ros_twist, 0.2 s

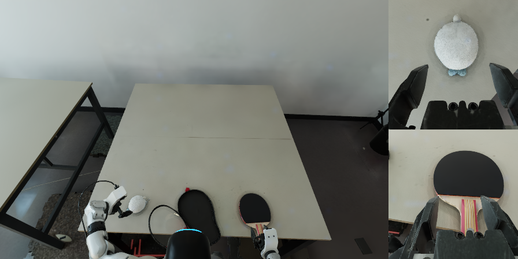R 200 -296 57, 92 13 -38, 14 -99 0, 58. L 290 322 81, 38 -47 -79, -76 -65 2, 83. Camera -73 -16 1034, 67 1 -74, 1 -100 -1

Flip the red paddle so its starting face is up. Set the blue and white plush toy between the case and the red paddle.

right_twist: {linear: {x: -0.019, y: -0.022, z: -0.001}, angular: {x: 0.02, y: -0.02, z: -0.08}}
right_gripper: {position: 0.058}
left_twist: {linear: {x: 0.000, y: 0.000, z: 0.000}, angular: {x: 0.00, y: 0.00, z: 0.00}}
left_gripper: {position: 0.084}
